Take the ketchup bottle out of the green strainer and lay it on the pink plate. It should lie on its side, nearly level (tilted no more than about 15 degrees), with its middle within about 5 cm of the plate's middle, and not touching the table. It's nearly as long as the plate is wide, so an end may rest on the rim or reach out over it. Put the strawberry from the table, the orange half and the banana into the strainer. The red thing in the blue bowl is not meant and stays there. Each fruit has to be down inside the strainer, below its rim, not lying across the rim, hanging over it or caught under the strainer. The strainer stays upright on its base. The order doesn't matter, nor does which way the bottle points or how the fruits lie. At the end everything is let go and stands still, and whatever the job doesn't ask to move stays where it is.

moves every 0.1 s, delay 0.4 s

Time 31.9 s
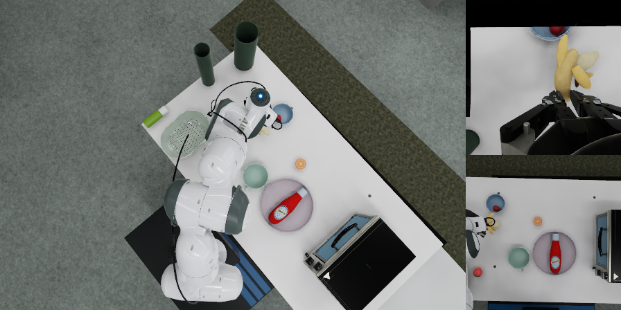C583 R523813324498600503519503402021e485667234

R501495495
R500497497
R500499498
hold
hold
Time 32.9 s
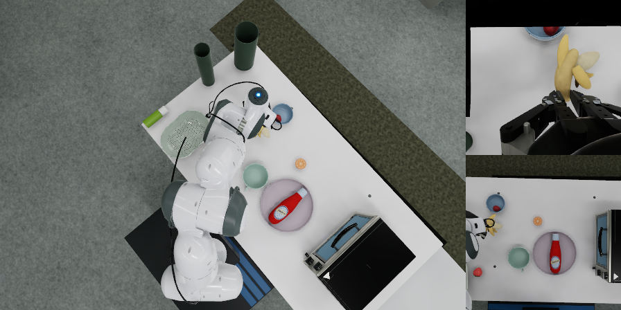C583 R523812321500600499519499402021e484665233

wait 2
R500491502
R500481502
R494469501
R488459499
R477458496500497501490
R468461493500495501490
R460471489499493501490
R456478487499492500490
R453486487499491500490
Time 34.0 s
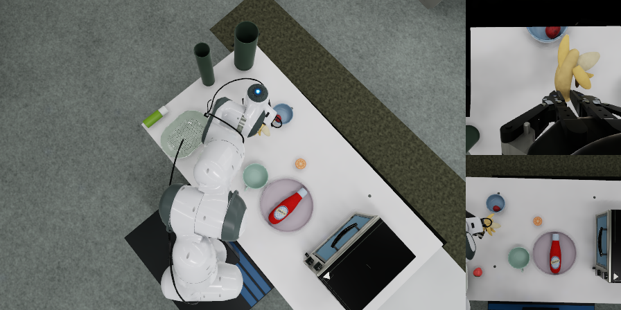C583 R521803322501600500520500402021e483662229

R452491488499490500490
R452495488500490501490
R452497489500490501490
R452498491501490501490
R452498493501490501490
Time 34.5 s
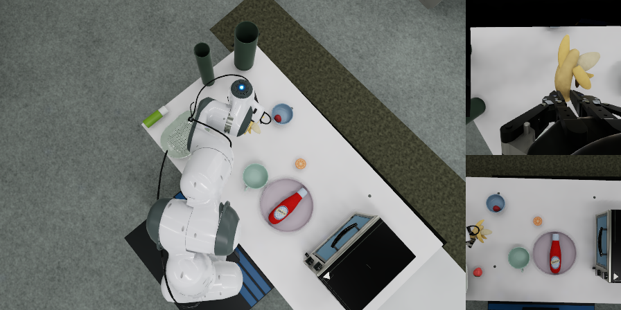C583 R504794320501600499532499405020e478655222

R452498494502490500490
R452499495502490500490
R452499496502490500490
R453499496502491501490
R453499497503491501490
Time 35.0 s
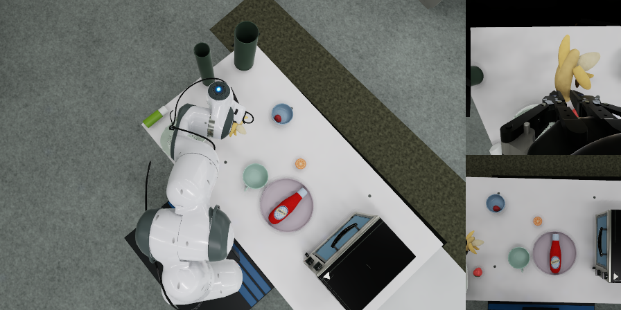C583 R485794316500600497544498410020e474652218

R454499497503490500490
R453499497503490500490
R452499497502490500490
R452501497502490501490
R453502497502490501490
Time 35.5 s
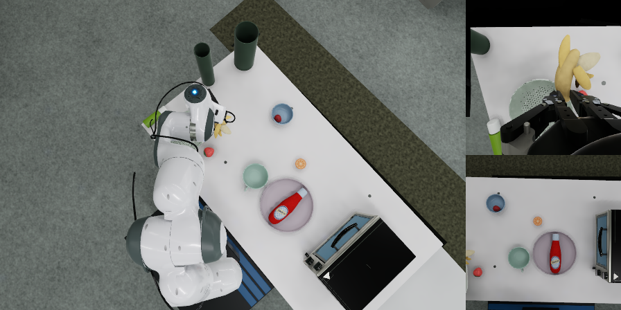C583 R469794314500600498553498416020e470651216

R454506497502490501490
R455510498502491501490
R457518499502492500490
R459526501502494500490
R467537503502496500490
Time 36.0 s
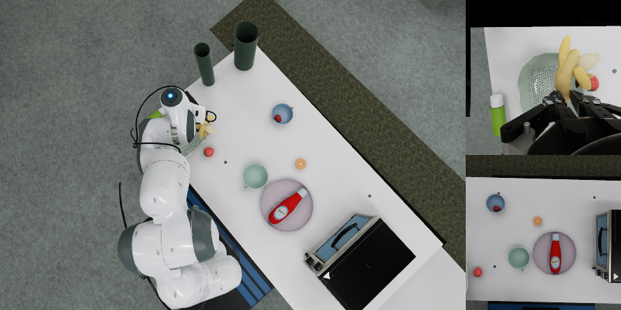C583 R452794311501600497564498423020e466651215

R474545505
R484548507
R491546508
R494540510
R494527511
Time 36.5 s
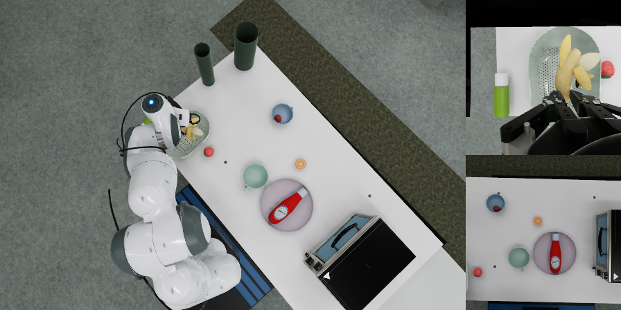C583 R438801308501600498570498428020e461653217

R493522511
R492518512502501502490
R492518511502501502490
R492518511502501502490
R492515510
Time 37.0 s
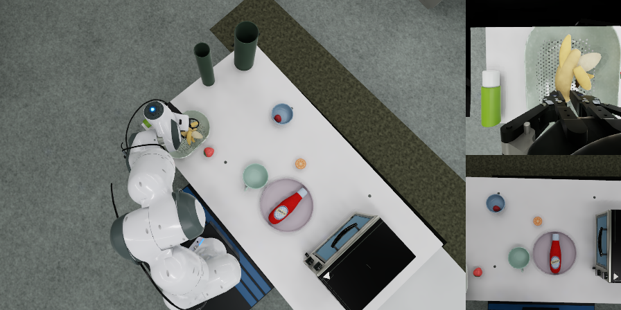C583 R437814307502600498570497429020e458659223

R493514510
R493514510
R493515510
R492515510501501503490
R492513510501501503490
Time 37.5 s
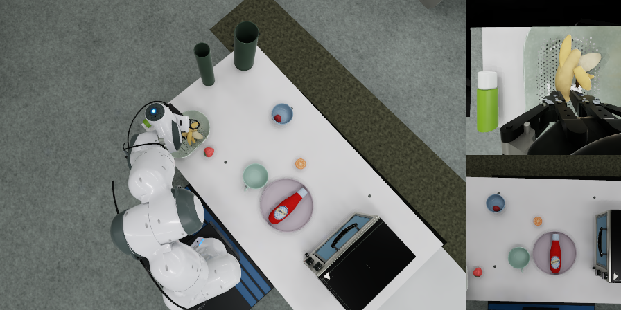C583 R437818307503600498570497429020e457661225

R492510510501501503490
R492508510502501503490
R492507510502501503490
R493506510501501503525
R493506509501501503525
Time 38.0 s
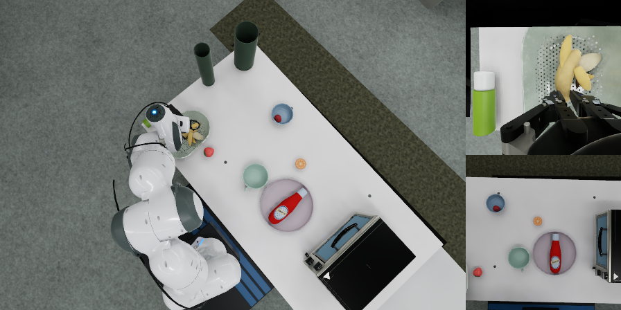C583 R437820307503600498570497429020e457662226

R494506508501501502525
R496505505501501502515
R497503503500500501506
R498501501
hold
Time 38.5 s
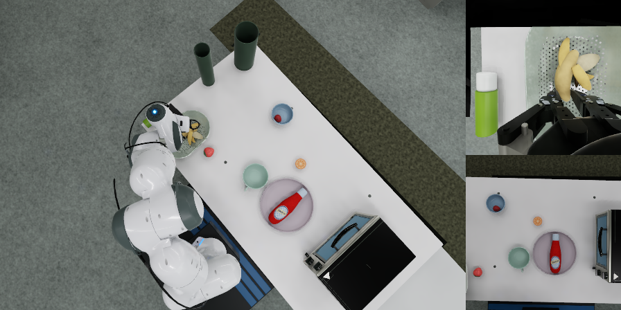C583 R436821309501600499570499429038e457663227

hold
R501499498
R501499497
R501499497
R501499497
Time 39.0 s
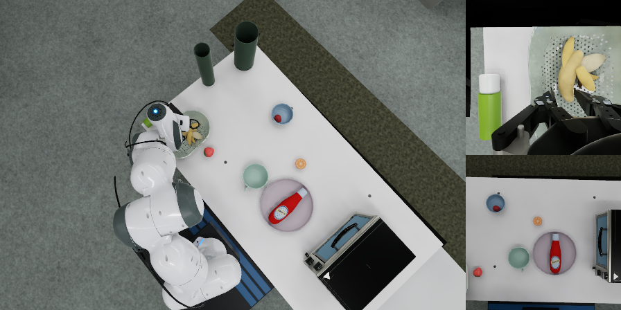C583 R435822310500600500569500428044e457665228

R501499497
R501499497
R501499497
R501499497
R501499497
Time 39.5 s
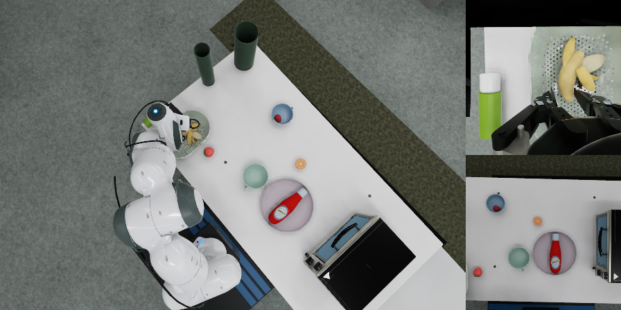C583 R435822310500600500570499429044e457664228

R501499498
R501499498
R501499499
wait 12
R500490500
R500480500
R500467500
R500457499
R504452498501500500532
R508451496501500500532
R520457493501499499529
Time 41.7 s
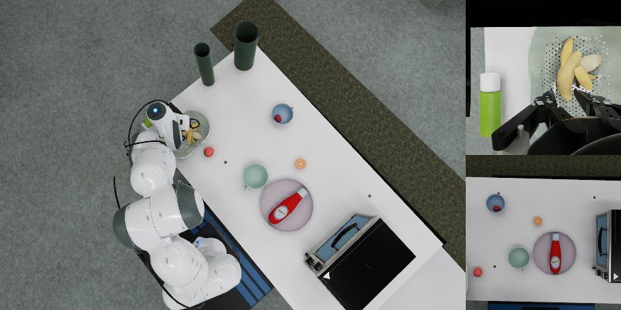C583 R435818310500600499570499428044e458662226

R529464490500499499520
R539474488500499499510
R545481488
R548488488
R548492488
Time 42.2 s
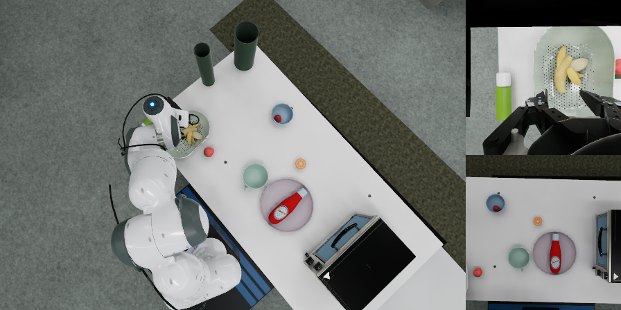C583 R438801309499600499569500428075e462654218

R547495488
R547497488
R547498490
R547499491
R547499493
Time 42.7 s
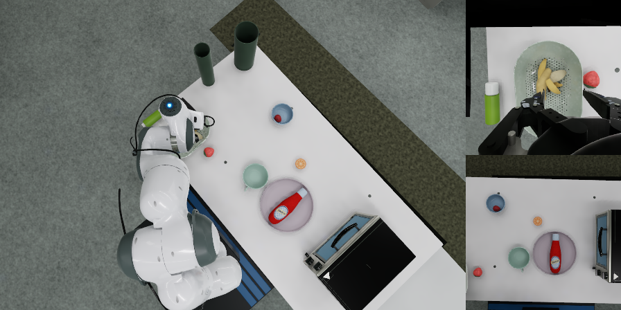C583 R456796305499600498569500428076e468649212

R546499494503499498500
R546500495503499498500
R547500495503499498500
R548500496503499498500
R549499497504499498500
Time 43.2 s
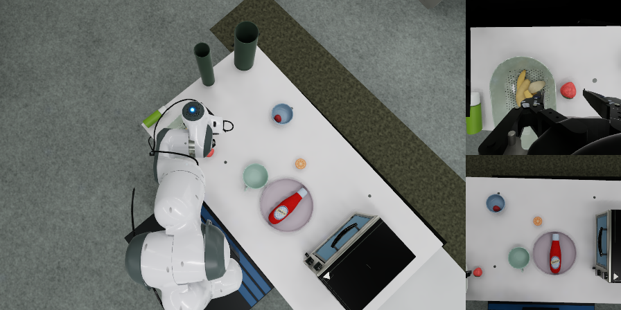C583 R473796299499600497569498428076e474646208

R549499497504499498500
R549499497504499498500
R549499496503499498500
R549499497503499498500
R549499497503499499500
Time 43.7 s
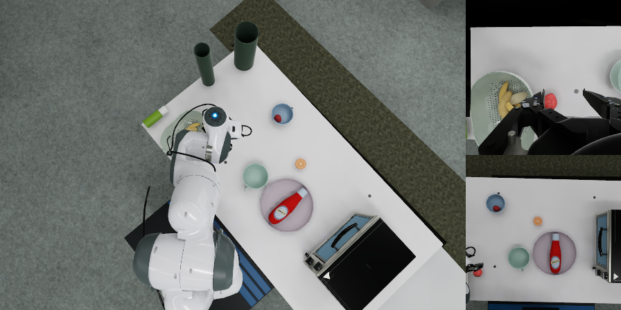C583 R490796295499600497569498428076e478645206

R549500497503499499500
R548500497503499499500
R548500497503500498500
R548500498503500498500
R548500499503500498500
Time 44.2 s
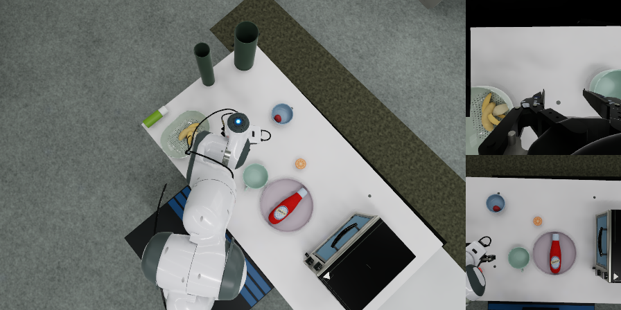C583 R508796291499600497570499428076e483644205

R549500500503499498500
R551501501503499498500
R552501502502499498500
R554502502
R554503502
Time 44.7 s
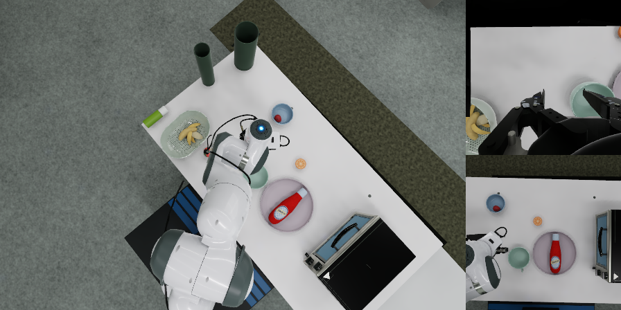C583 R527795285499600498570499428076e487644204

R555505502
R555505501
R555505500
R555505500
R555505500
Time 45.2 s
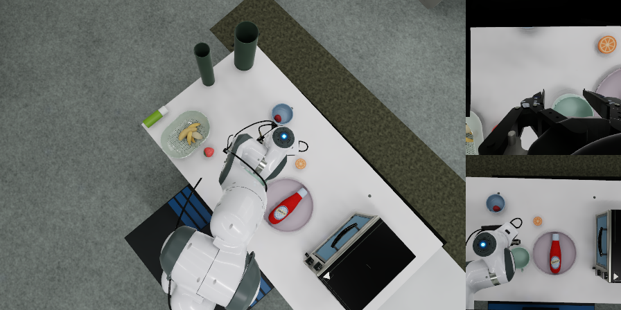C583 R542794282499600500570501428076e491645204

R555506500
R555507499
R556509499
R554510499
R543509502
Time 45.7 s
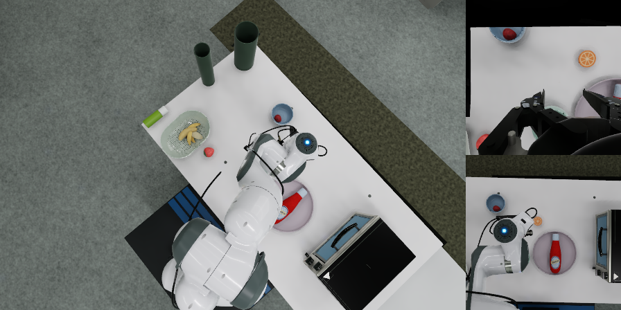C583 R560794278499600500570501428076e496648207

R538512503
R533513505
R531513505
R529513504
R524511505
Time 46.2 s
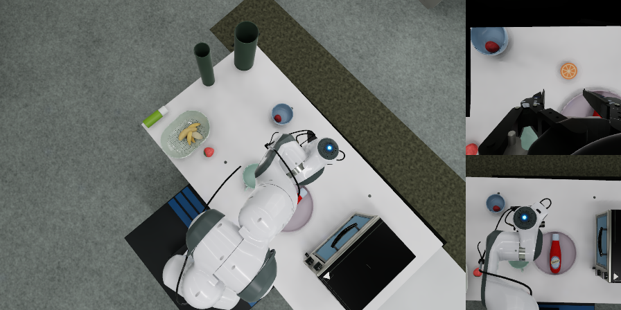C583 R575796275499600500570501428076e501651210

R520512506
R516512507
R515513508
R515514507
R515515508
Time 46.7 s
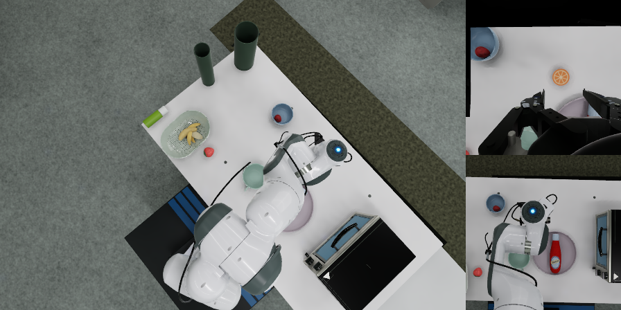C583 R581798274499600500570500428076e504654213

R515515508
R514513509
R513510509
R512508510
R511507510
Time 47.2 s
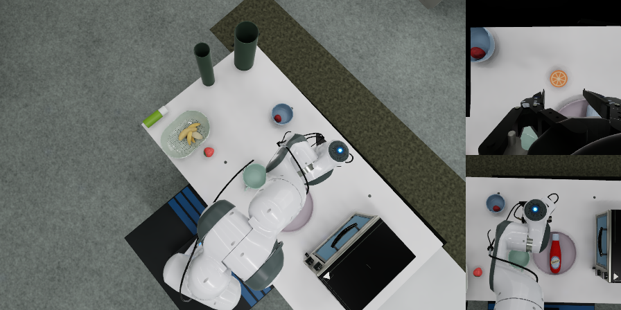C583 R583801273499600499570500429076e506655214

R511506510
R510506510
R510506509
R508505506
R506504504
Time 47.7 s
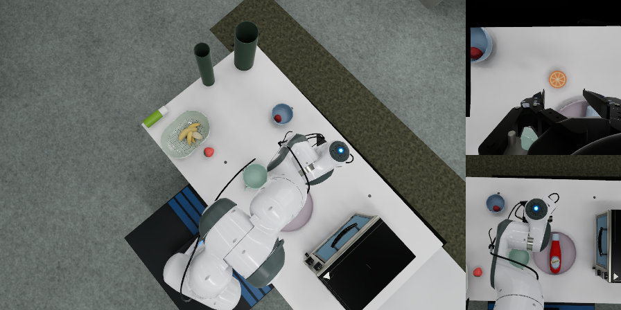C583 R584802273499600499570500429076e507657216

R503502502
hold
R499498500
R499497499
R498498499
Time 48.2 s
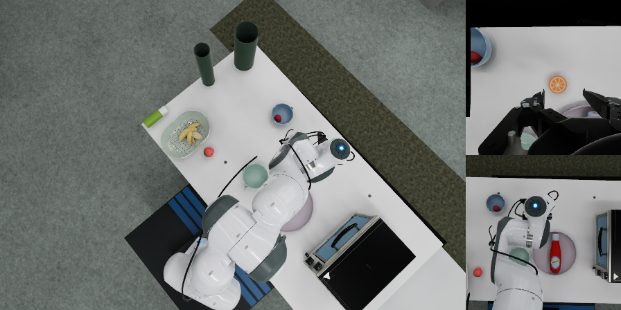C583 R586804275500600499570499429076e508658217

R498498499
R498498499
R498498499
R498498499
R498498499
R498506499
R498514499
R498526499
R499538500
R500546499
R501549499
R503544500
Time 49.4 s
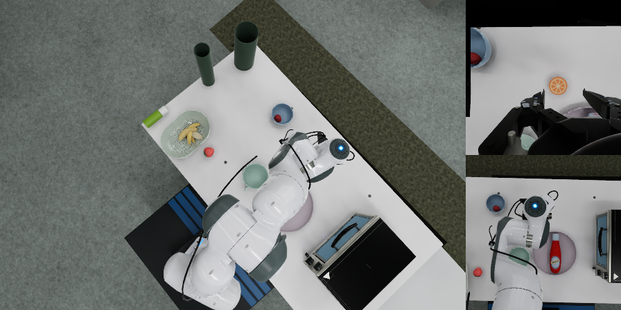C583 R585806276500600500570500428076e509660219

R504536501
R505529502
R506524504
R506517504
R506512504
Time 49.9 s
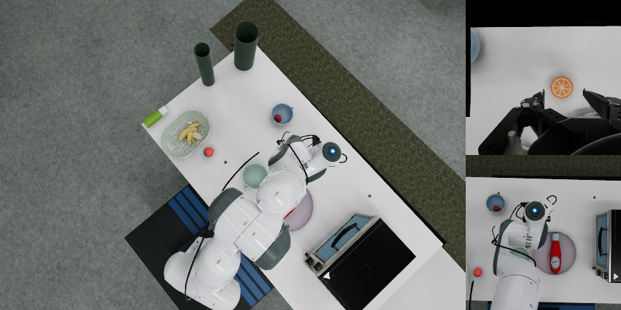C583 R584819275500600499569499428076e512665222

R505509503
R505507503
R505507503
R504506502
R503505502500500500460
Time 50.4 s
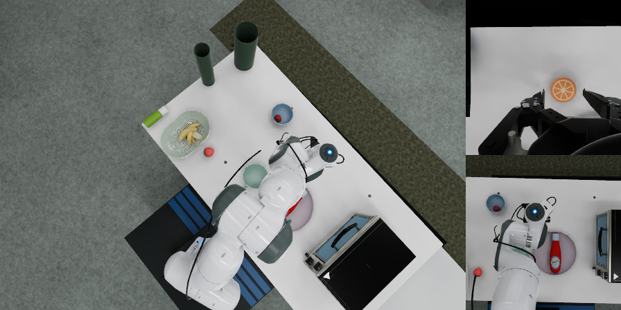C583 R585824275500600499569499428076e514668224

R502503501500500500460
R501501501500500500460
R500500500500500500460
R499499500500500500460
R499499499500500500460
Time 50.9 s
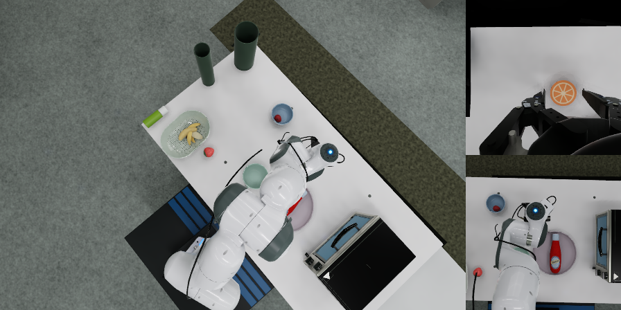C583 R586825275500600499570499428063e514669225

R499499499500500500460
R499499499500500500460
hold
hold
hold
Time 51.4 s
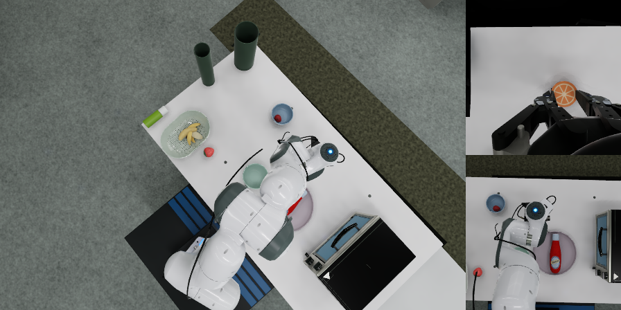C583 R586826276500600499570499429043e514669225

hold
R499492499
R499485499
R499474499
R498464498
R496462495
R494464491
R493474488497500501490
R492484487496500501490
R492492486496500501490
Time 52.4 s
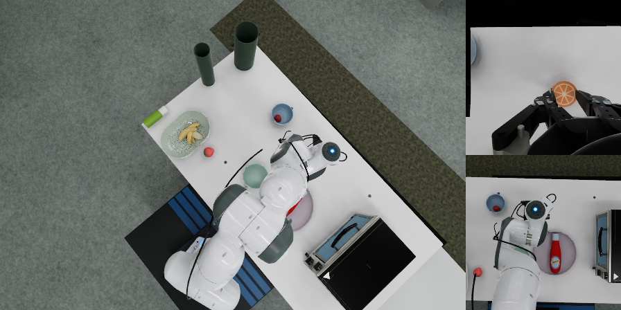C583 R587819278501600502570501428043e514667223

R493496486495500501490
R494497487495499501490
R494496488496499500490
R496495491497500500490
R496496494
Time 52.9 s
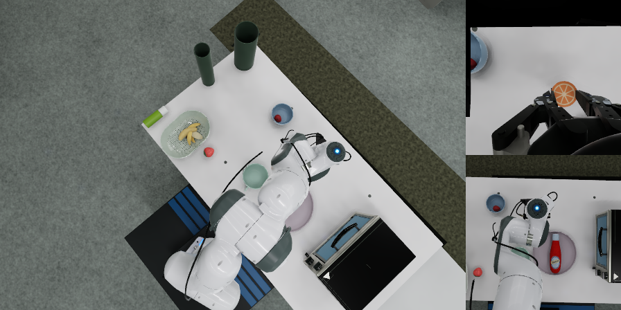C583 R587814278500600503570502428043e512663221

R497496497
R499498498
hold
hold
hold
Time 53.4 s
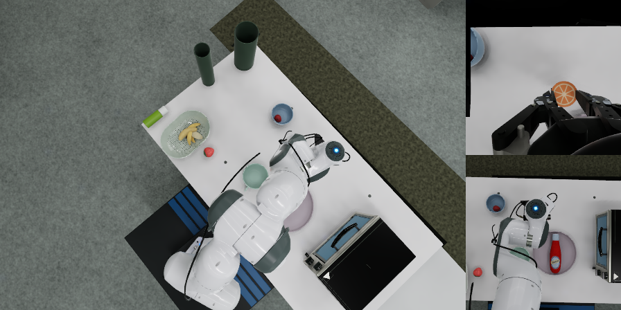C583 R586813276500600500570500429043e511663220

R501501501
R501501502
R501501502
R501501502
R501501502
R501501502
R501491502
R501481502
R496468502
R490457502
R478456503
R467458502
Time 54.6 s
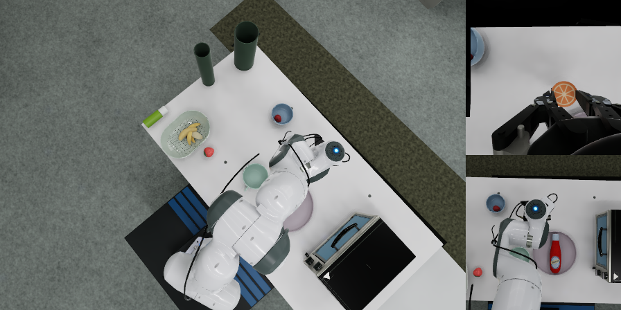C583 R586811275500600500570500429043e509660218

R456468501
R450476500500499501490
R448485500
R447490499500498501490
R448493500
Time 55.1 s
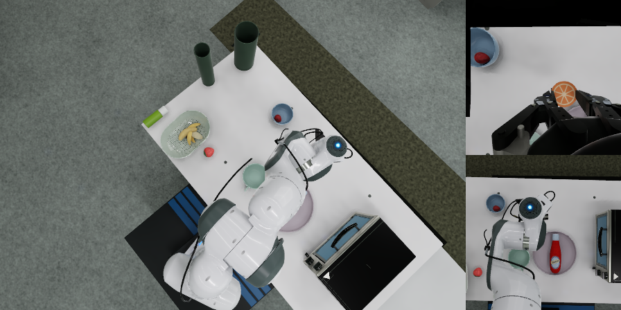C583 R580798278501600500570500429043e504655214

R449495501500498500490
R450496503
R451497505502498499490
R451498506502498499490
R451498507502498499490
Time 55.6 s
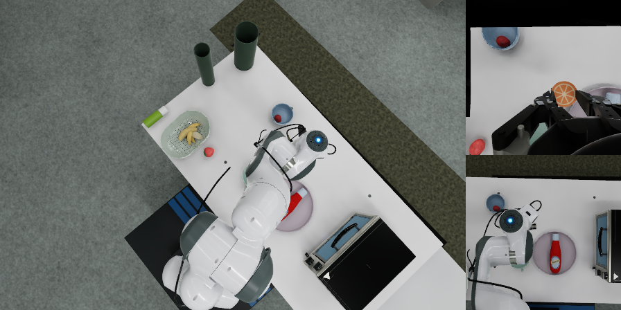C583 R561794279499600498571500430043e497648208

R451498507503498499490
R451497508503498499490
R452497507503498499490
R452497507503498499490
R452497507503498499490
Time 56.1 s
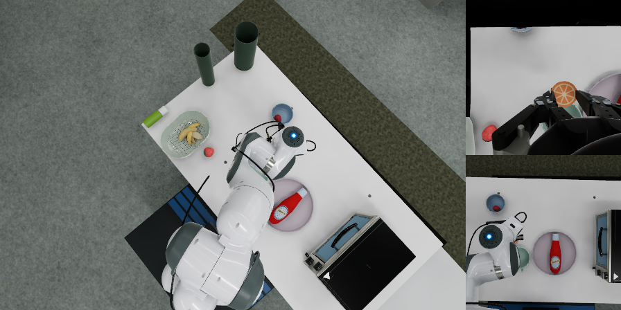C583 R542794281499600497573499432043e491645204

R452497508502498499490
R452497508502498499490
R452498508503498499490
R452498508503498499490
R452498508503498499490
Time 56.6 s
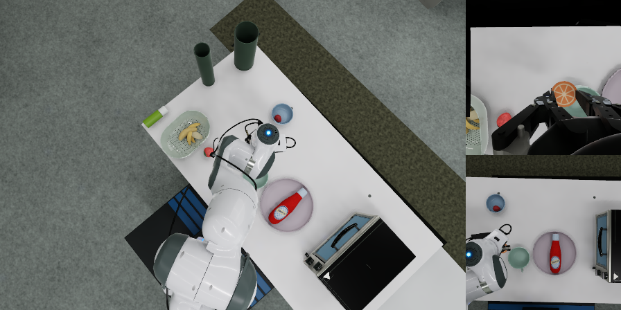C583 R522794284499600497575499434043e486643201

R452498508502498499490
R452498509502498500490
R453498509502498500490
R453498509
R453498508502498500490
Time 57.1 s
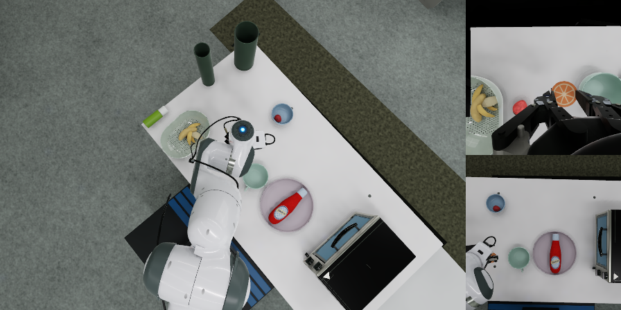C583 R503794286500600498577498436043e482642199

R452498508
R452498508
R453498509502498500490
R453498510502498500490
R453498512502498500490
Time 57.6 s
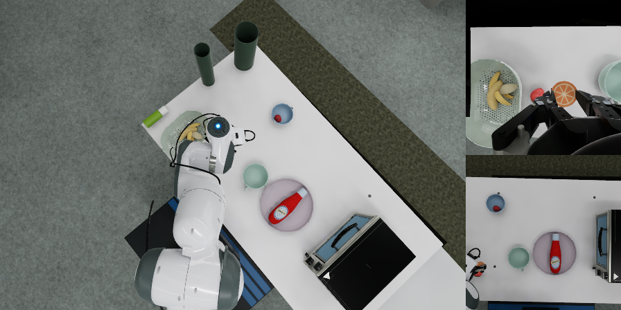C583 R487794289500600498578499438043e479642199

R453499513
R452500514502498500490
R452503514
R452506515
R452511515501498499490
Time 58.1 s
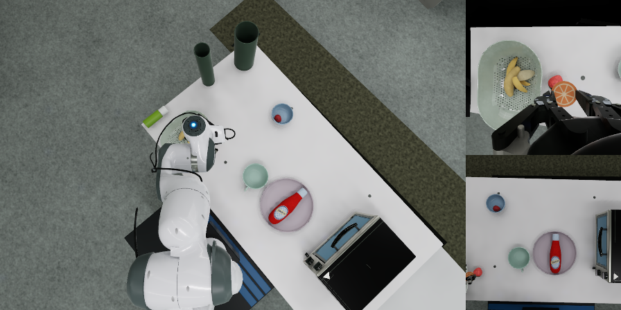C583 R469793290500600498579499439043e475642199

R452515515
R454522515
R456528516
R465538516
R472545515
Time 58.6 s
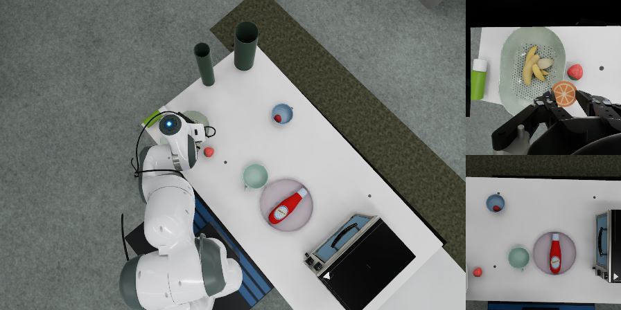C583 R451793292501600499581499441043e471643202

R482549513
R489547512
R492541511
R494528511
R494522511
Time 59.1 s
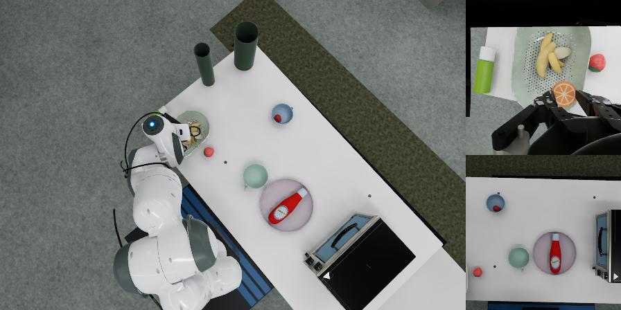C583 R439804293501600499581499442043e466648210

R494519510
R495518510
R495518509
R495515508
R496514508
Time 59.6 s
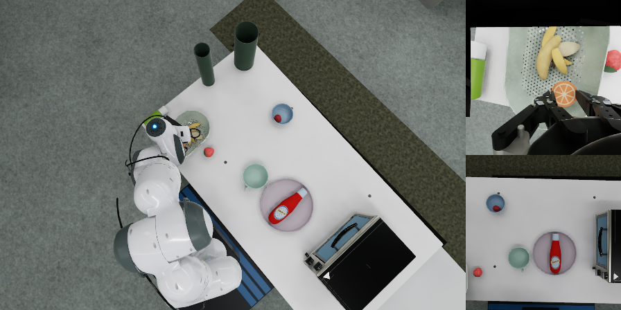C583 R439815294501600499581498441043e463653218

R496513508
R496514508
R496514508
R496512508
R496510508
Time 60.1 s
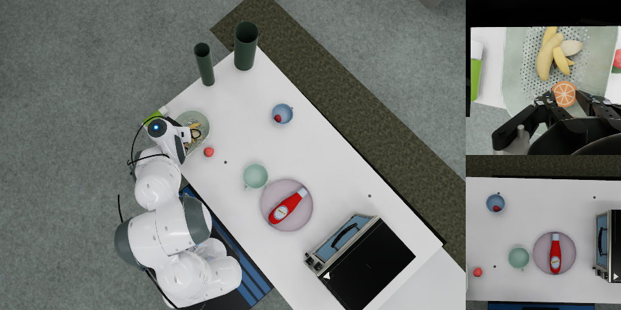C583 R438819294501600499581498441043e462656221

R496507508
R496506508
R496505508501500501519
R496505507501500501519
R497505506501500501519
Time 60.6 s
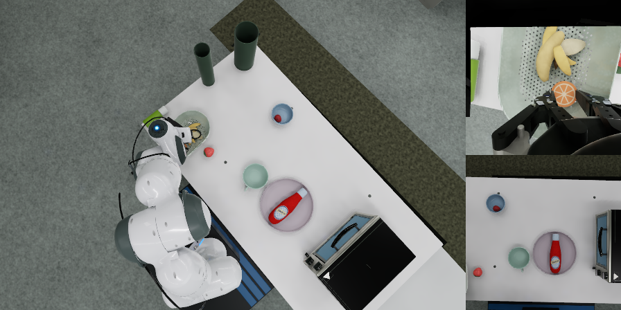C583 R438821294501600499581498441043e462657222

R497504504501500501512
R498503502
hold
hold
hold
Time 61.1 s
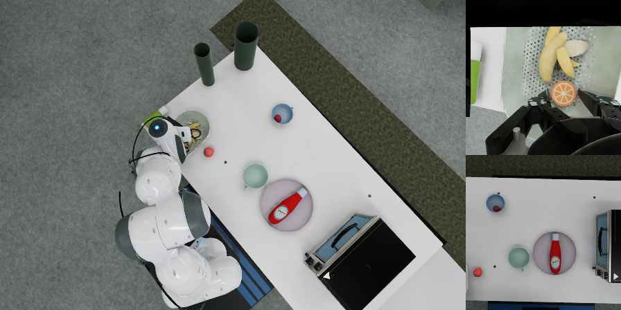C583 R438822296501600500581499441062e461658223

R501498499
R501498499
R501498499
R500498499
R500498499
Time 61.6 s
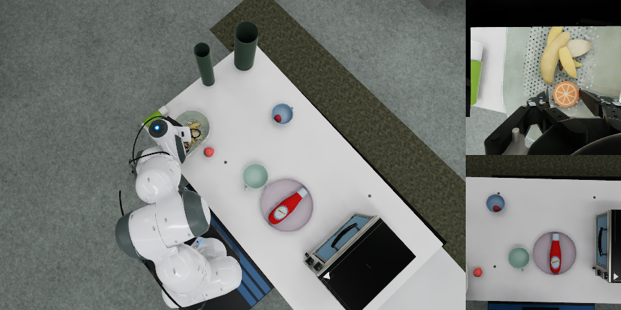C583 R437823296500600500581500442062e461658224

R500498499
R500498499
R500498499
R500498499
R500498499
hold
R500499498
R501500498
R501500497
R501500497
R501500498
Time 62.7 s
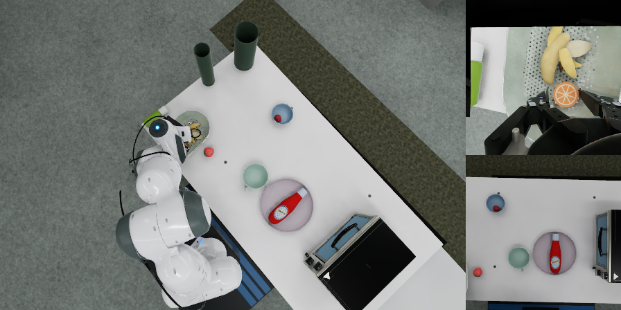C583 R437822296500600500581500441062e462658223

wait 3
R500490499
R500481500
R500467499
R501457498
R504451496498500500514
R506449494498500500514
R512456492498508500512
